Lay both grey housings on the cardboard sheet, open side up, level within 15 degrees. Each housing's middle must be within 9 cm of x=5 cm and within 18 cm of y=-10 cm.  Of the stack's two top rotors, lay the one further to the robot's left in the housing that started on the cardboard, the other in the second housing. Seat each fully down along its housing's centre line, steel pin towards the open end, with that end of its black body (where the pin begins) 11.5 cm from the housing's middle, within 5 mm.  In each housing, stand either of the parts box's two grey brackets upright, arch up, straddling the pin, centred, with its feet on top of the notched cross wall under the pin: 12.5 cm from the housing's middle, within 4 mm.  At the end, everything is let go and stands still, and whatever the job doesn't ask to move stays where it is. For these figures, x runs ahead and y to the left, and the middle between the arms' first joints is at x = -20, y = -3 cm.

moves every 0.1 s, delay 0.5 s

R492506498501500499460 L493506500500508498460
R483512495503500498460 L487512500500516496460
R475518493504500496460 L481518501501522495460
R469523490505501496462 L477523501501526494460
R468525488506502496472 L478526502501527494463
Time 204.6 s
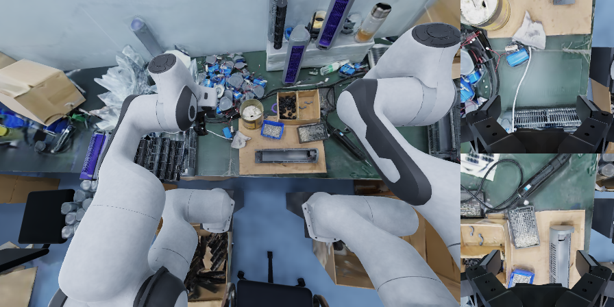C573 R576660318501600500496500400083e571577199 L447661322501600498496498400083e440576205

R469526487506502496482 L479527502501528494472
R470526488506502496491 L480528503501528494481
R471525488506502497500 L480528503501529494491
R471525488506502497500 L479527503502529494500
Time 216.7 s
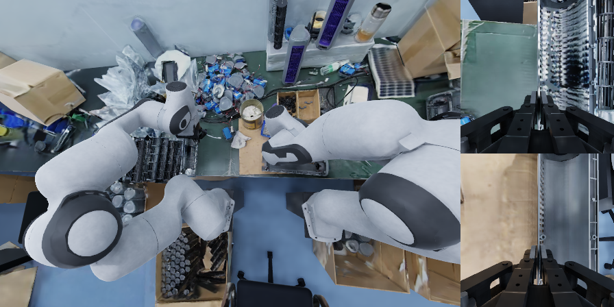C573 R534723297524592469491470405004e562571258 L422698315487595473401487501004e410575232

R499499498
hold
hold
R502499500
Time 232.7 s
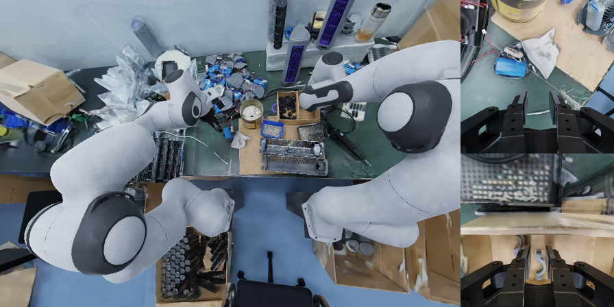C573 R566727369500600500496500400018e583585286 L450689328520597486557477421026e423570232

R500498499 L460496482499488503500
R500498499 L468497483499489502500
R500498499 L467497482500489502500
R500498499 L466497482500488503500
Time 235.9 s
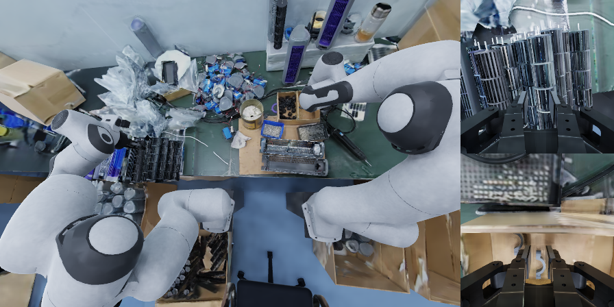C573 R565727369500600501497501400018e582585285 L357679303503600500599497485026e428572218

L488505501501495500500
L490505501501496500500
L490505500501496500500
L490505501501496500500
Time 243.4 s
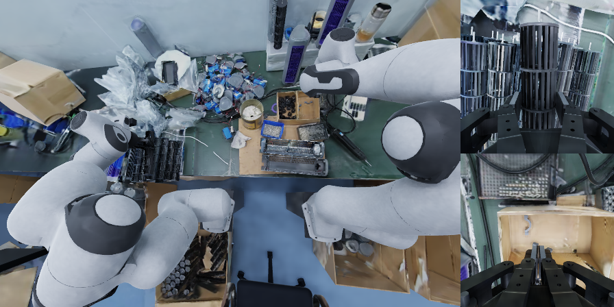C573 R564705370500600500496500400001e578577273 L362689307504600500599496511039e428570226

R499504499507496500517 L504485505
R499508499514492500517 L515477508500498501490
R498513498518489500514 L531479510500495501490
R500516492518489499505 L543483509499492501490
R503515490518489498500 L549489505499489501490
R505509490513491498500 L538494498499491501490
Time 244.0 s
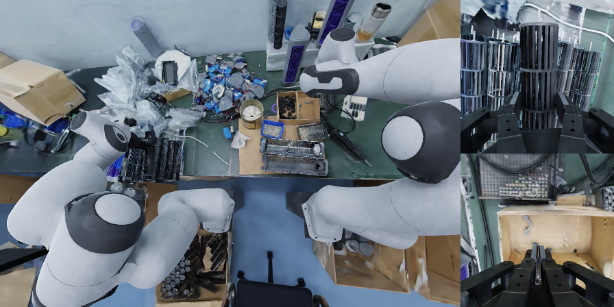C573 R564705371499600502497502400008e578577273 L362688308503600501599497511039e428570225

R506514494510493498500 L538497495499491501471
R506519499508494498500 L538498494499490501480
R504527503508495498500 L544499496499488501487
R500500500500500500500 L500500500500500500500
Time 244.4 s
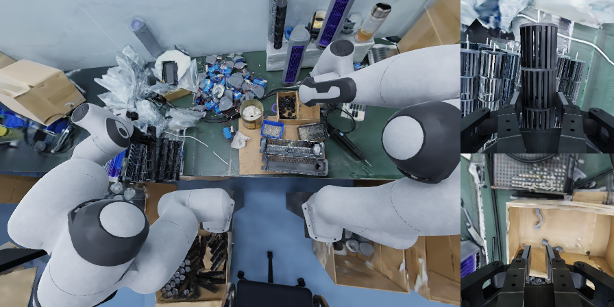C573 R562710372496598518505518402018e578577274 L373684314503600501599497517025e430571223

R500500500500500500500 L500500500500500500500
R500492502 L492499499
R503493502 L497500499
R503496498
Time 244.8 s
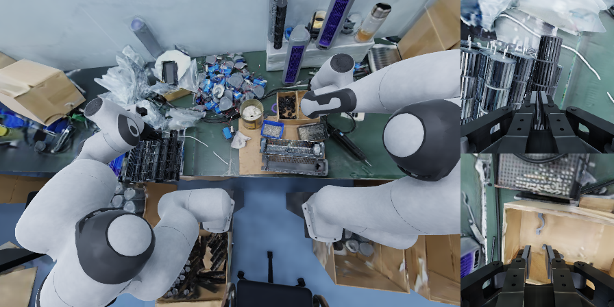C573 R564715372497597524510524403018e579577275 L383684316503600501597497524001e431571220

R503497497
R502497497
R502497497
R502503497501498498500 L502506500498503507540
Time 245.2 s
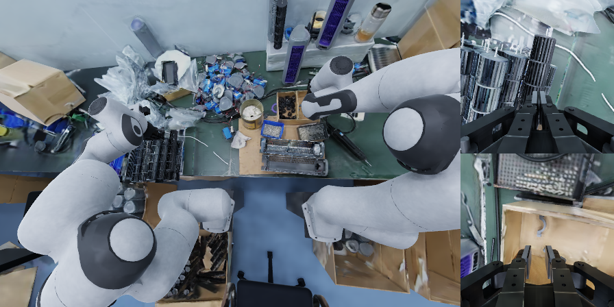C573 R563715373496597523509524403018e580578276 L382684316503600501597497524001e431571220

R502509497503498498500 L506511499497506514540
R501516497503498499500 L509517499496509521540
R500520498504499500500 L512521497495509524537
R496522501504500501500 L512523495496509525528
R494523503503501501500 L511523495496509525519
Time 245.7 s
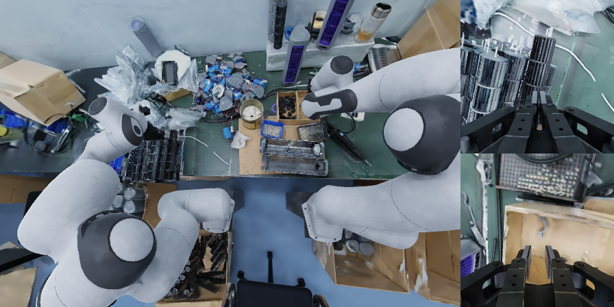C573 R564714373497597524510524403018e580578276 L382684316503600501597497524004e432571220

R493522505503502502500 L508524495497509524511
R493520506502502502500 L505523495498508522500
R494516508502502502500 L502519496499506517500
R495513509502501502500 L498517497500503512500
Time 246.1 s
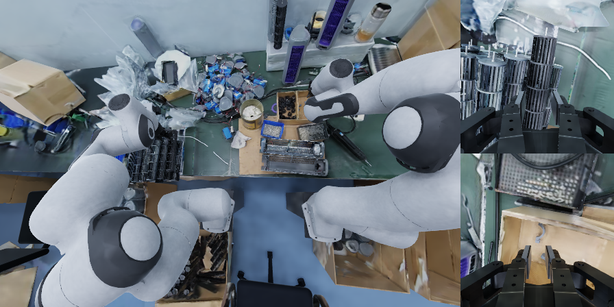C573 R566717372499597525514525404018e580579277 L386689317482598496598518513039e434570222

R496511510503501502500 L494514498501501507500
R496511510503501502500 L492512498502500505500
R496511509502502502500 L491511498502500504500
R496511508502502502500 L492510498502500503500
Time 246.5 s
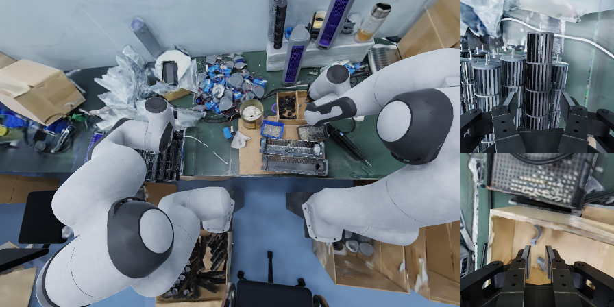C573 R565722371499597525514525404018e580581281 L389696316460592495592540501050e438569228

R495510509502502502500 L493510499502500503500
R495510509 L494509499502500503500
R495509508 L495506500502499503500
R496508508 L496504500
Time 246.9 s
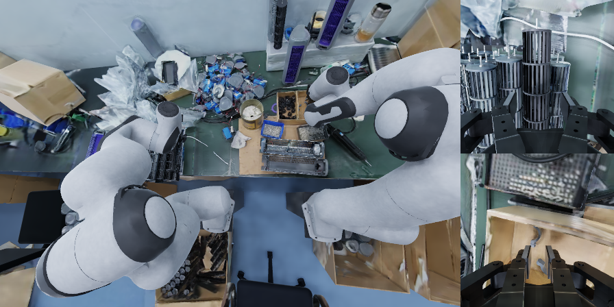C573 R565723372498597526514526404018e580582282 L388700316457590494590543500050e438568232

R496507508 L497501501
R496507508 L496500501502500502500
R496507507 L496499502502500502500
R496507506 L496499502502500502500
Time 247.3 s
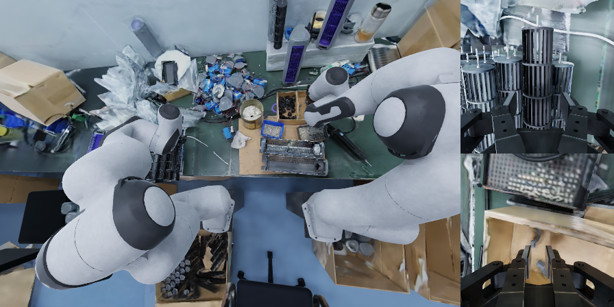C573 R565724372498597526514526404018e580582283 L387702315456590494590544499050e438568235

R497505504 L497499501
R499503503
hold
hold
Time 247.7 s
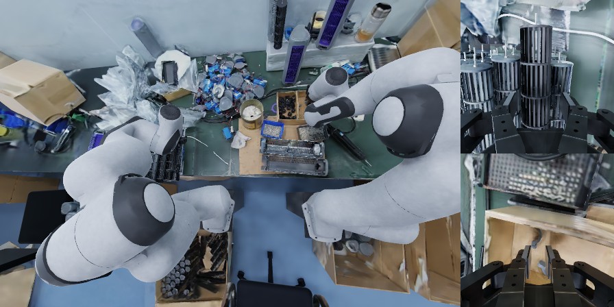C573 R564724373498596527513527405018e580583284 L387703315456590494590544499050e437568236

R501498499
R500498499
R500498498
R500498498
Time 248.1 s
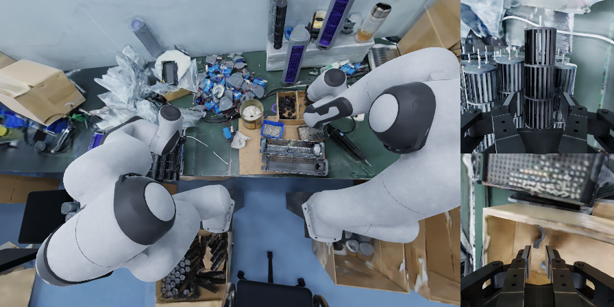C573 R564726374497596528512528405018e579584286 L386702315455589495589545500050e438568236

R500498498
R500498498
R500498498
R500498498
R500498498
R500498498
R500498498
R500499498
R500500497
R500500497
R500500498
hold
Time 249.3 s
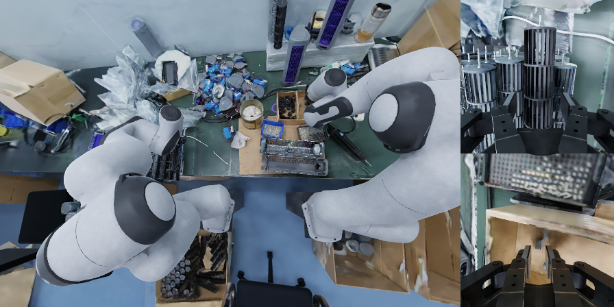C573 R564726375497596528512528405018e579584286 L386702315455589495589545500050e438568236

hold
hold
R499501500 L499502500
R499502500 L497505500
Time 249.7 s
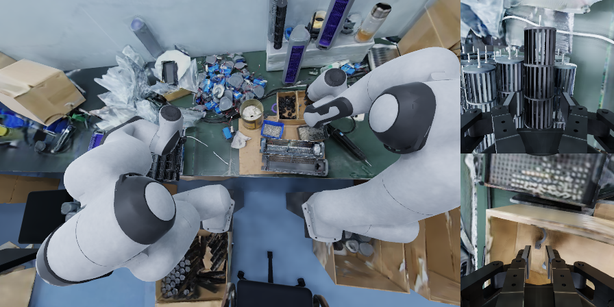C573 R564726374497596528512528405018e579584285 L386702315455589495589545500050e438568236

R498503500 L496508499
R498503501 L496508499
R498503501 L495510499
R498504502 L494510500
R498505502 L494510500
R499506502 L493510500
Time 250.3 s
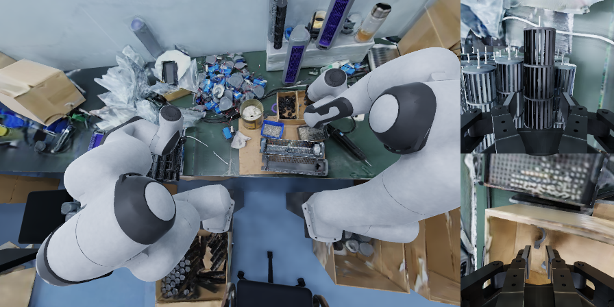C573 R564726374497596528512528405018e579584285 L386703315455589496589545500050e438568236

R500507503 L492510501
R501508503 L492509501
R501509503 L491510502
R501510504 L490510503
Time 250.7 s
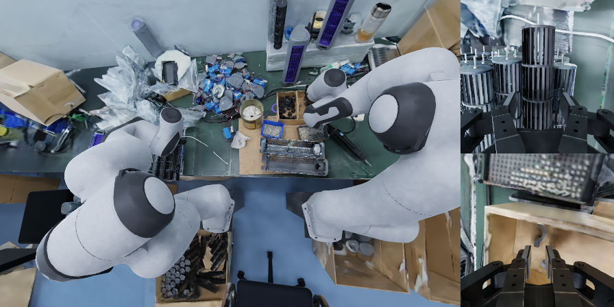C573 R563726374497596528513528405018e579584285 L386705315455589496589545500050e437568239

R501510504 L490509503
R501509505 L490506504
R501508505 L491504505
R500507505 L492502505
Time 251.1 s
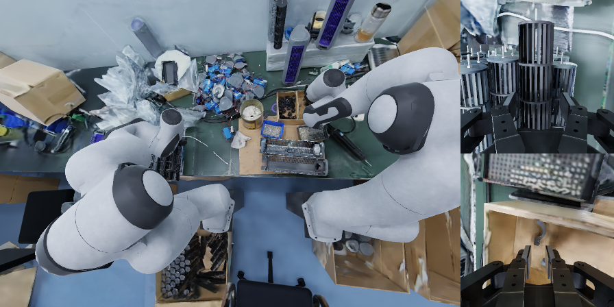C573 R563726374497596528513528405018e579584285 L385707314455589496589545500050e436568241

R500507506 L493501505
R500507506 L493501505
R500507506 L493501505
R500505506 L494501504
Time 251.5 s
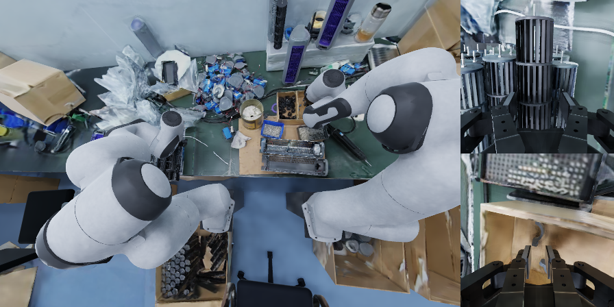C573 R563726373497596527513527405018e578584286 L384709314455589496589545500050e436568243

R500503506 L496501503
R500501504 L498501502
R500499503
hold
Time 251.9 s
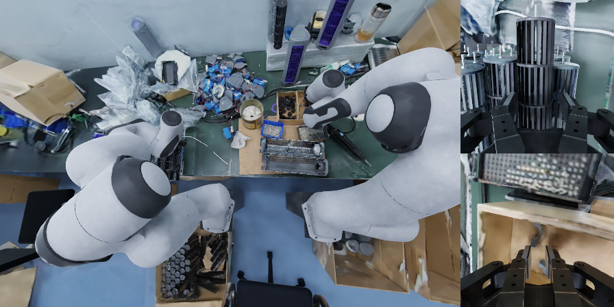C573 R563728373498596527512527405018e578585287 L383709314455589496589545500050e435568244

hold
hold
R500499498
R500499498
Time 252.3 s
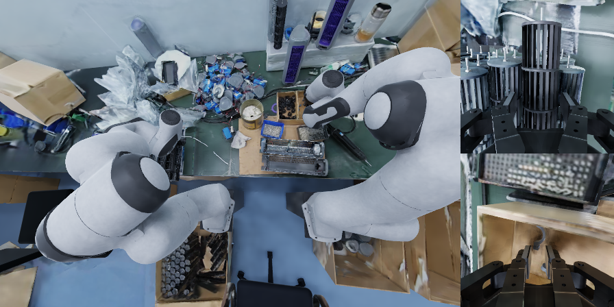C573 R563729375497596528512528405018e578586288 L382709315455589495589545500050e435568245

R500499498
R500499498
R500499498
R500499498
R500499498
R500499498
R500499498
R500499498
R500499498
R500499498
R499501499 L500500499500500500460
R499502499 L500500499500500500460
R499503500 L501500499500500500460
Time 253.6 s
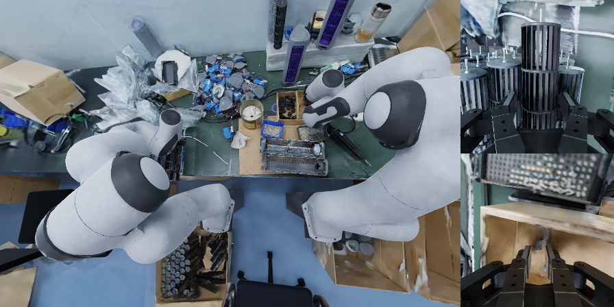C573 R563729375497596528512528405018e578586288 L382710315455589496589545500050e435568245

R499505501 L501500499500500500461
R500504501 L501500499500500500461
R501504501 L501500499500500500461
R501504502
R501504502
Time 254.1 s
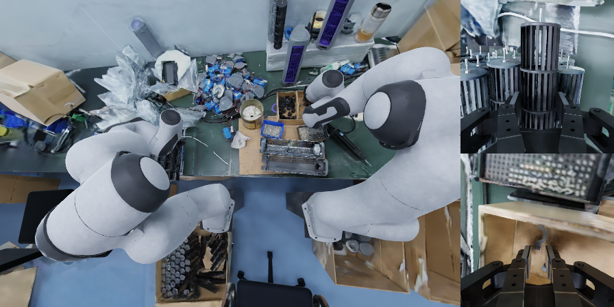C573 R562729375497596528513528405018e578586288 L382710315455589496589545500039e435568245

R501504502
R500504502
R500504502
R499503502
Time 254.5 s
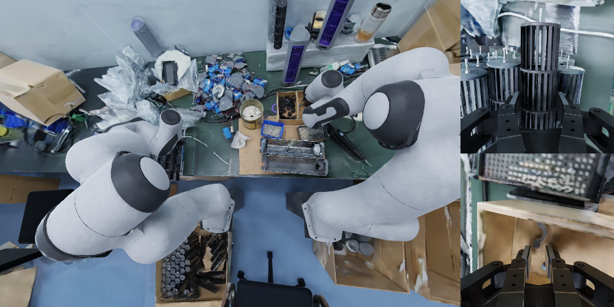C573 R562729375497596527513528405018e578586288 L382710315455589496589545500039e435568245

R500502502
R500501502
R500501502
R500501502
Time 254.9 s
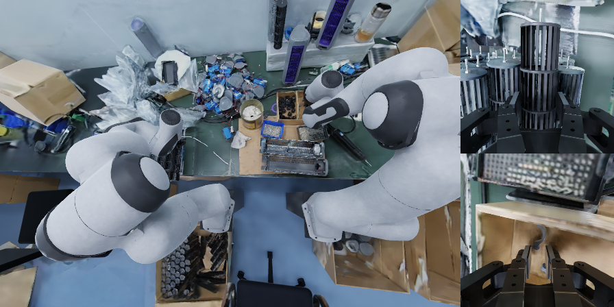C573 R563729374497596527512528405018e578586288 L382710315455589496589545500039e435568245

R500501502
R500501502
R500501502
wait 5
R500500500499500500482 L506489500
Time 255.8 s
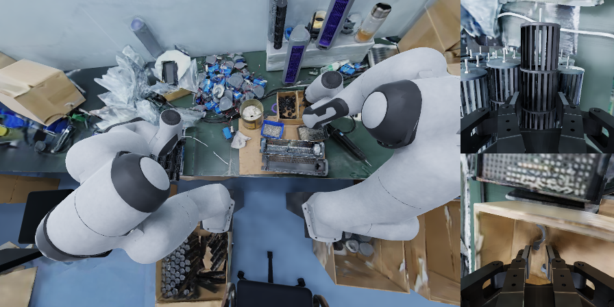C573 R563730375497596528512528405018e578587289 L382710315455589496589545500039e435568245

R500500500499500500482 L512478500
R500500500499500500486 L517468501
R500500499499500500494 L520460502
R500501498499500500494 L526457503499499500490
R500502497499500500494 L532458503500497499490
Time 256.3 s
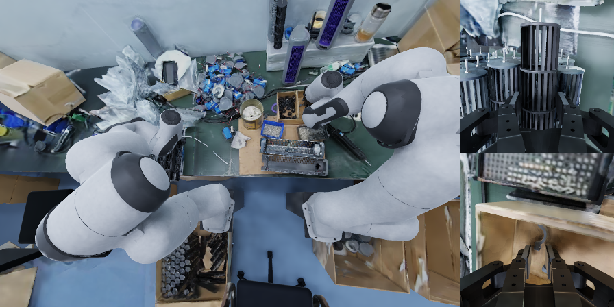C573 R563730375497596528512528405010e578587289 L383709315455589496589545500039e435568243

R500502497 L540466505501493498490
R500502497 L544474506501491497490
R500502497 L547480506501489497490
R500502497 L536486505501491498490
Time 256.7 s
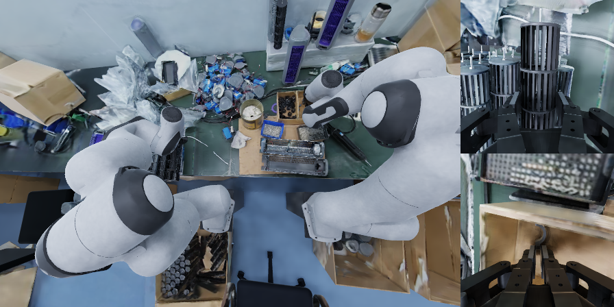C573 R563730376497596528512528405006e578587289 L388702316455589496589545503039e437568236

R500502497 L536487506501490498490
R500502497 L537487508501488498490
R500502497 L543485510502486497490
R500502497 L535485511501489498490
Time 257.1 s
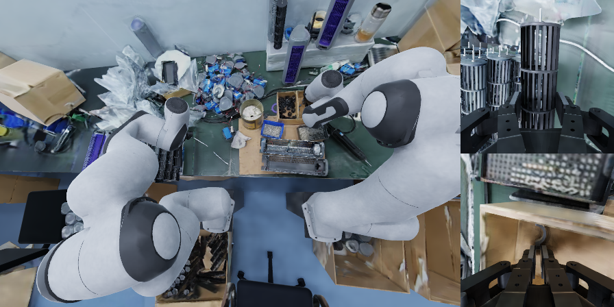C573 R563730376497596528512528405006e578587289 L403695318458591494590542513039e440569226

R500502497 L537486510501489498490
R500502497 L540487509502488497490
R500502497 L546487508502486496490
R500502497 L538488507501489497490
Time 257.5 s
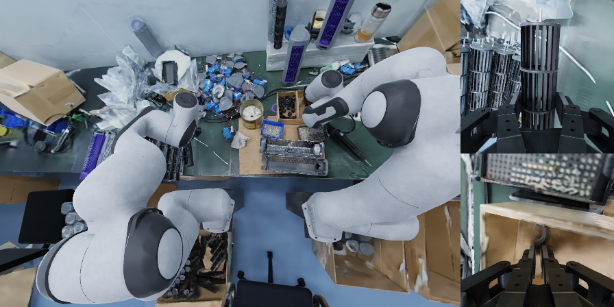C573 R563730376497596528512528405006e578587289 L413694319461592492589539523039e440569225

R500502497 L540489505501488497490
R500502497 L542490503501487497490
R500502497 L548491501502485496490
R500502497 L540492501501488497490
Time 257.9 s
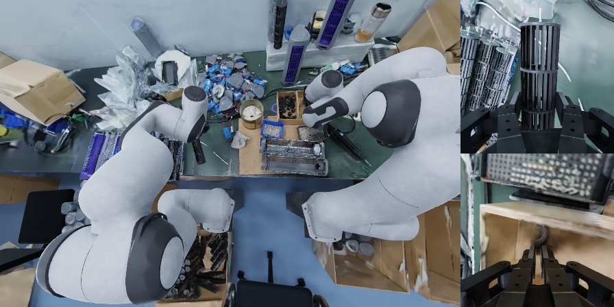C573 R563730376497596528512528405006e578587289 L426692320466593491586535536039e441569225

R500502497 L542493499501488497490
R500502497 L544494497501487496490
R500502497 L549495495502485496490
R500502497 L541495496501488496490
